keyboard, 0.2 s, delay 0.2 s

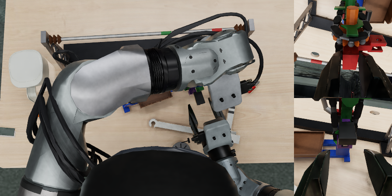R 122 737 119, -29 24 93, 95 -4 30, 42. L 97 590 186, -8 96 25, -95 0 -32, 20. Camera 821, 0 98 18, 100 0 0

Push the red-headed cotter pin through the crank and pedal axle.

R> d1 L> x20
